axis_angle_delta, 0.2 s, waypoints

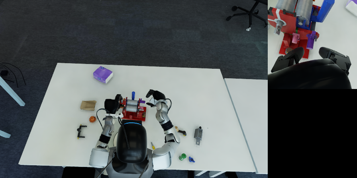R 390 -102 133, 14 64 -76, 97 6 23, 33, tips -15 63 130, -15 104 127, -50 43 60. L 370 72 138, 66 -43 -61, 64 -10 76, 18, tips 5 69 123, 8 94 129, 45 40 55. Camera -152 3 1053, 56 -1 -83, 2 -100 3

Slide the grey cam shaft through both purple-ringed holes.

right position: -0.6 -0.9 -0.5; rotation: 0.68 -0.71 0.21 21.3; gripper: 3.9; thumb: 0.0 0.1 0.0; index: 0.0 -0.1 0.0; middle: 0.0 0.0 0.0
left position: 0.0 0.0 0.0; rotation: 0.06 0.00 -1.00 0.5; gripper: 0.0; thumb: 0.0 0.0 0.0; index: 0.0 0.0 0.0
